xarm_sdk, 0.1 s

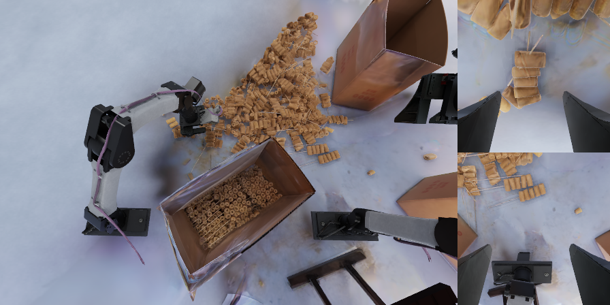R 274 -457 416, 46 2 -89, 0 -100 -2, 87. L 386 190 80, -3 -12 -99, -99 -10 4, 69. Camera 53 6 830, 28 1 -96, 2 -100 -1
right.set_servo_cartesian([273.9, -457.1, 416.1, -178.6, -27.3, -0.7])
right.set_gripper_position(850)
left.set_servo_cartesian([386.4, 189.8, 80.3, 177.8, -6.9, -84.1])
left.set_gripper_position(672)

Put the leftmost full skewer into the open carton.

left.set_servo_cartesian([386.2, 183.6, 55.1, 176.3, -5.7, -84.6])
left.set_gripper_position(660)
